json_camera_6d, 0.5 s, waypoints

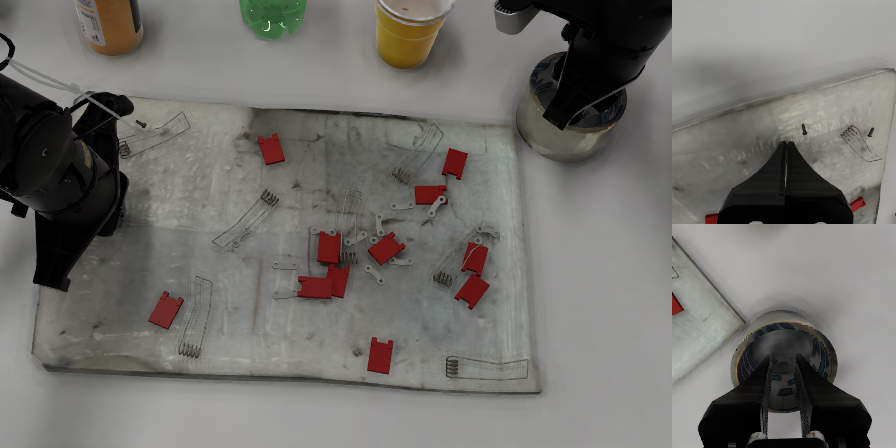R 209 -109 815, -8 36 93, 63 -70 33, 20. L -184 -8 754, 5 21 98, 24 -95 19, 0. Camera 710, 7 -44 -89
{"right": {"position": [0.209, -0.109, 0.815], "rotation": [-0.773, -0.610, 0.175, 0.630, -0.705, 0.327], "gripper": 0.020}, "left": {"position": [-0.184, -0.008, 0.754], "rotation": [-0.969, -0.227, 0.097, 0.242, -0.951, 0.194], "gripper": 0.000}}

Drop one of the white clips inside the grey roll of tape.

{"right": {"position": [0.211, -0.110, 0.814], "rotation": [-0.775, -0.605, 0.180, 0.628, -0.708, 0.323], "gripper": 0.033}, "left": {"position": [-0.190, 0.002, 0.760], "rotation": [-0.971, -0.223, 0.092, 0.238, -0.946, 0.221], "gripper": 0.000}}
